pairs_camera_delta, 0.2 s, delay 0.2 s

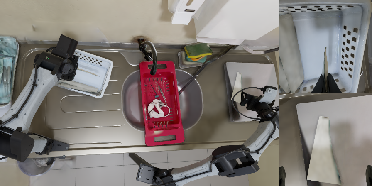R 560 13 970, 4 -55 83, 98 19 8, 94. L -287 -109 833, -10 -9 99, 32 -95 -6, 4. Camera 979, 18 -19 -97

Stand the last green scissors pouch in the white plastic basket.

R: position x=-8 y=+14 z=+18 rotation rx=-2.5 ry=-4.5 rz=+1.6 grip=+1 | L: position x=+0 y=+0 z=+0 rotation rx=+0.0 ry=+0.0 rz=-0.1 grip=-4
